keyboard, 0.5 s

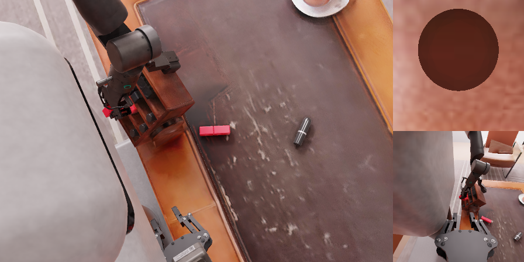R -46 753 14, -47 42 78, 86 0 52, 31. L -189 1022 261, -31 93 -18, 52 1 -85, 19. Camera 1124, 0 98 20, 100 0 0

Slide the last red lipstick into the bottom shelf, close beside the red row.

L> f2 w3 z15
